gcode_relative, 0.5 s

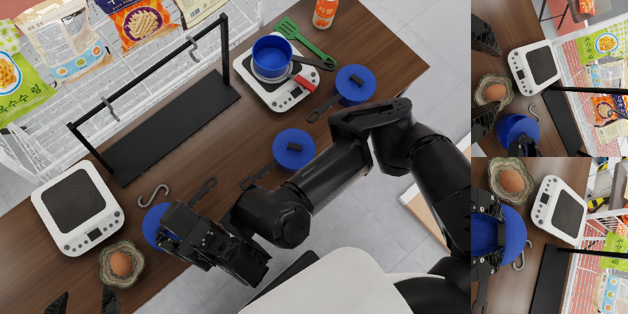R 389 47 115, 66 21 -72, 28 -96 -2, 32. L 373 225 198, 66 -36 -66, -50 -87 -3, 65. Camera 174 47 1040, 24 -21 -95, -66 -75 0

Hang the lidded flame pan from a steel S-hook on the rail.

T1 G91 G1 X-8.5 Y-48.6 Z38.2 A11.2 B9.1 C-3.0 S0.0
T2 G91 G1 X14.6 Y-35.1 Z-18.4 A8.8 B9.7 C-7.1 S24.9
